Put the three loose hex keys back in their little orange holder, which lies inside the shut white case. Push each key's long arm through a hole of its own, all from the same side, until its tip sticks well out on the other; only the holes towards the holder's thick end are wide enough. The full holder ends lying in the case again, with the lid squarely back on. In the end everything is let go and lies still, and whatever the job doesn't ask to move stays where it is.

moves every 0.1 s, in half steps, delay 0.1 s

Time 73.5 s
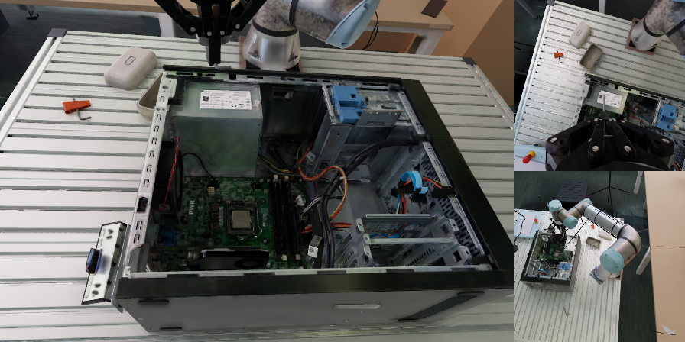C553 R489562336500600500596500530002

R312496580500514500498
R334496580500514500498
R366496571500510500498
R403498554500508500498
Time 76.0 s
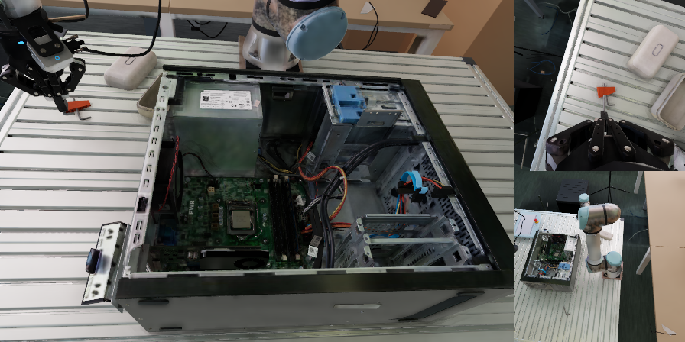C553 R419613361500600500595500532002

R499508502
hold
hold
hold
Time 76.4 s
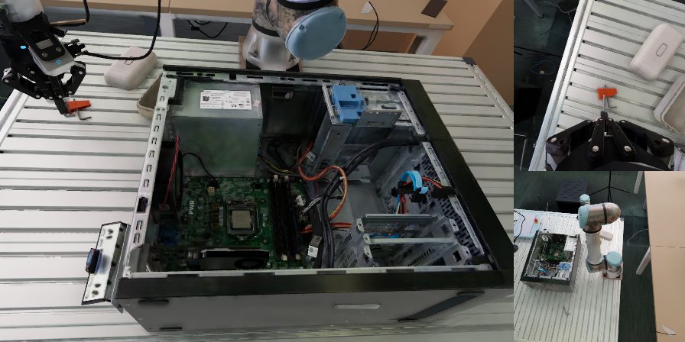C553 R418615361500600500595500532002

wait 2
R505514489
R514546471
R517564462
R517558466
R513542475
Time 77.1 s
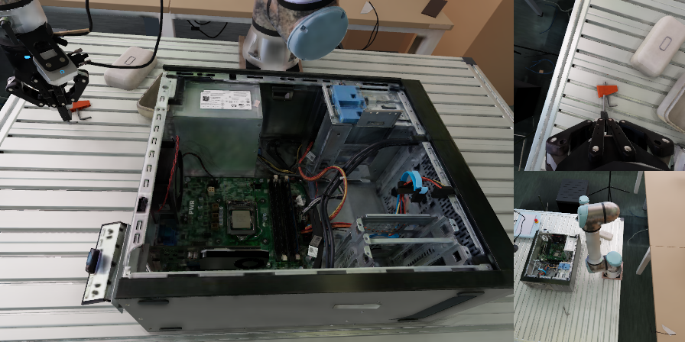C553 R419619359500600500595500532002

R507524486
R504512493
R502506496
hold
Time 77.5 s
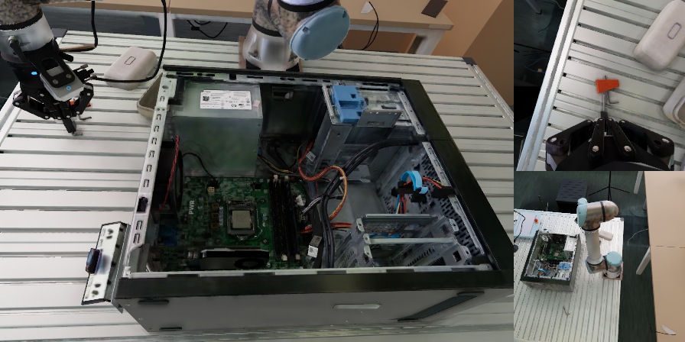C553 R420623357500600500595500532002

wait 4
R498498504
R497498505
R497498505
R496498507
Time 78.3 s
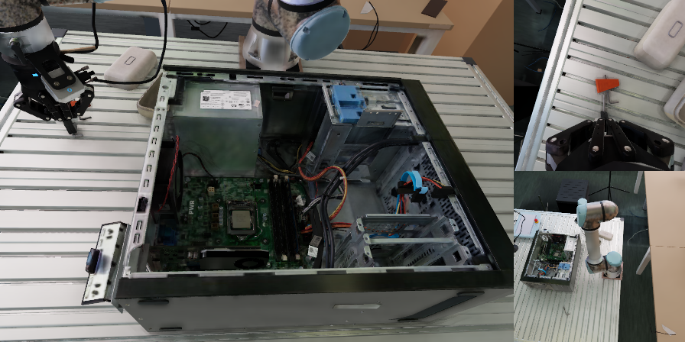C553 R421623356500600500595500532002

R496498507
R496500507
R496500507
R497500505
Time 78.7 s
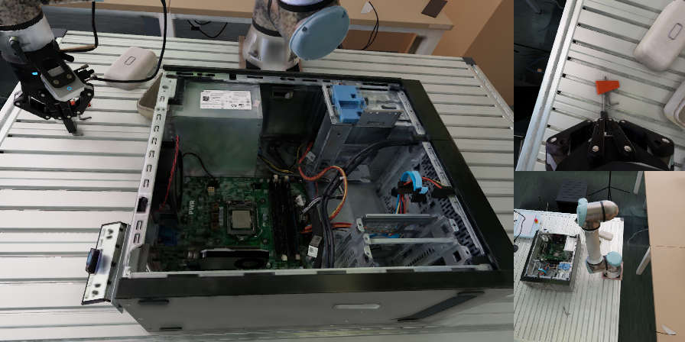C553 R420623357501600500595499532002

R495498506
R495498506
R496498504
R496498504
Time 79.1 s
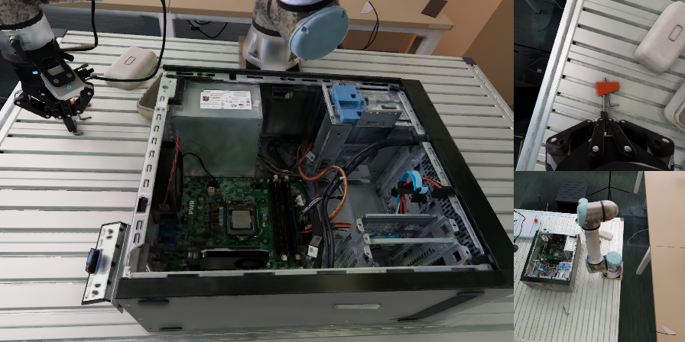C553 R420623358501600500595499532002

R496498504
R496498504
R498498504
hold
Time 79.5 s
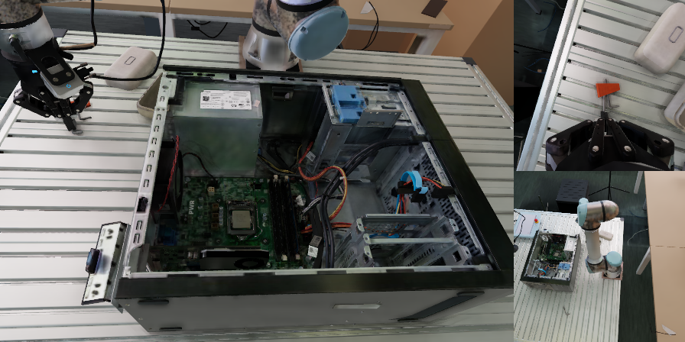C553 R419623359501600500595499532002

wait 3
R495500513500494500498
R486500540500482500498
R483500552500474500498
R486500546500478500498
R490500533500484500498
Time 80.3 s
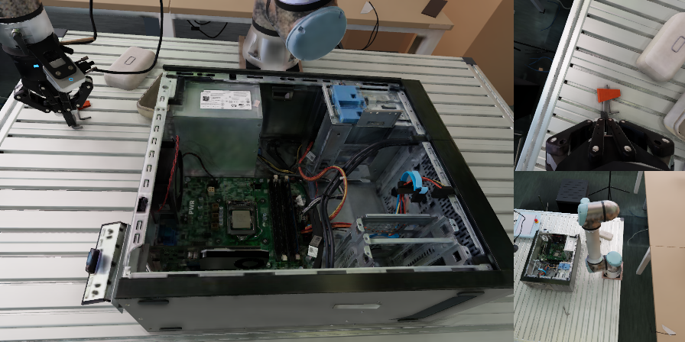C553 R418623362500600500593500537002

R495500520500490500498
R497500510
R498502504
hold
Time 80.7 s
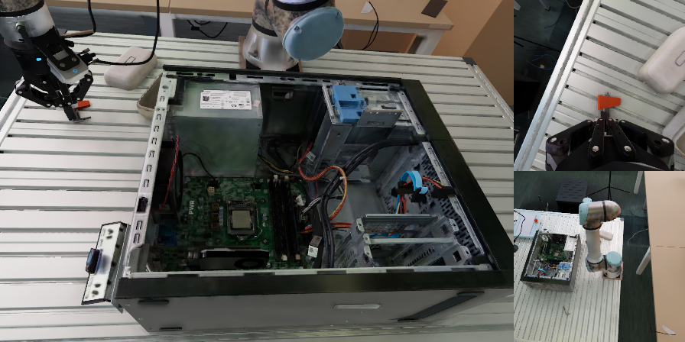C553 R417623365500600500591500542002

hold
hold
hold
R501502498500502500514
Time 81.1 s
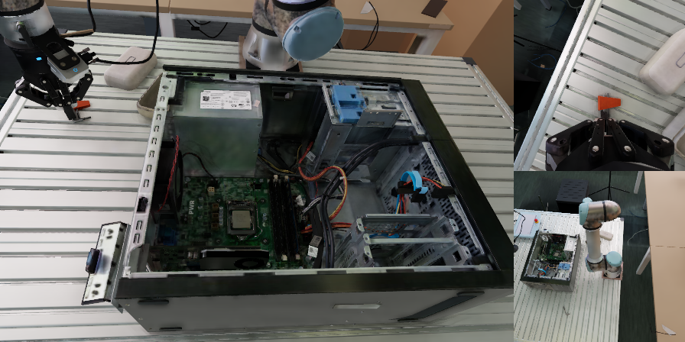C553 R417623366500600500590500543002

R501500498500502500505
R501500498500502500505
R501500498500500500505
hold
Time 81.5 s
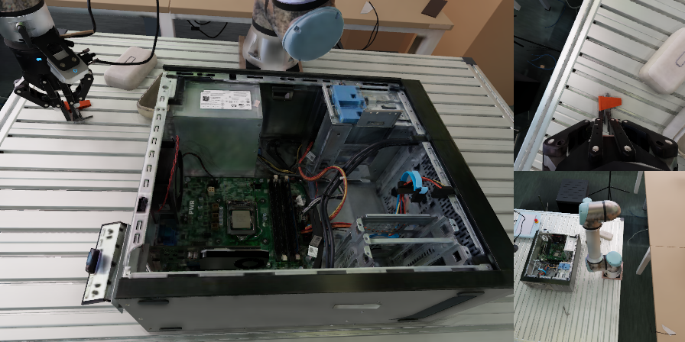C553 R417623365500600500591500542010

hold
hold
hold
hold
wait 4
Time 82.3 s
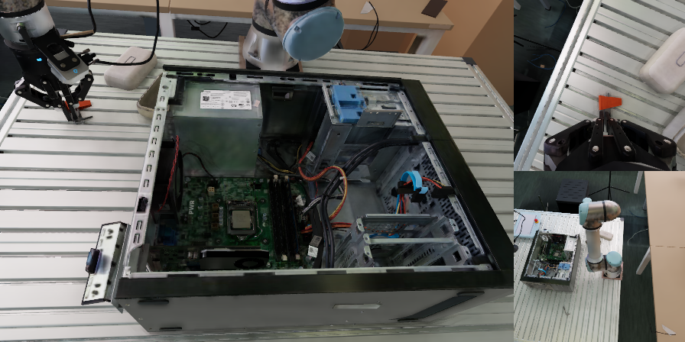C553 R417623365500600500590500543007

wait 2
R498488499
R498476499
R523440485500500500507
R549408469500498500507
R573384452500496500507
R590368442500494500507
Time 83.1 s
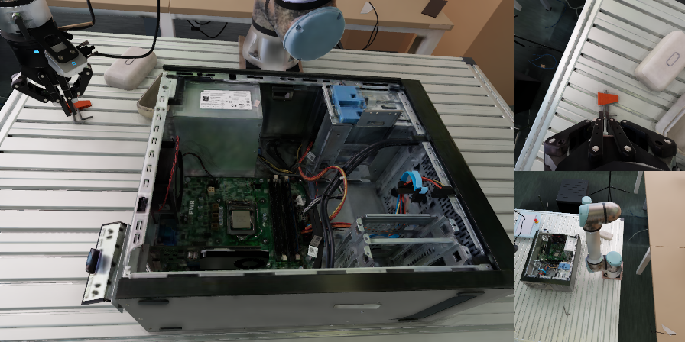C553 R419617364500600500590500543009

R599360438
R578392452
R581390451500496500500
R582386449
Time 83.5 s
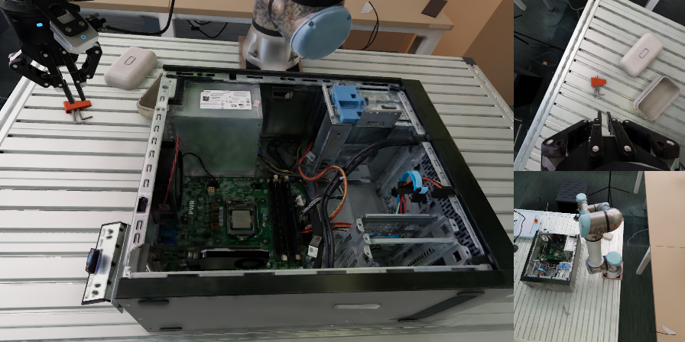C553 R430602357501600500589500545014

R590376445500494500500
R598364439
R601358437500494500500
R581390451
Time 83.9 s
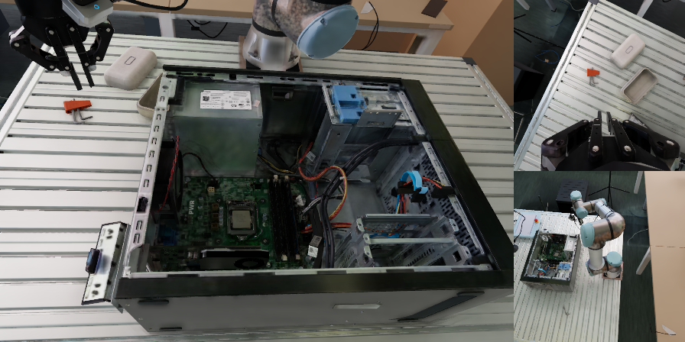C553 R440588350501600500588499547014

R581390451
R583386450499496502500
R565410459
R548434471
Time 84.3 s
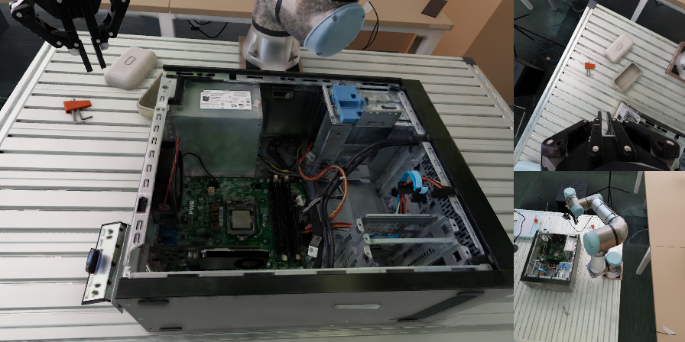C553 R451572343500600500588500548014

R529462483
R515480492
R508490497
R503496499
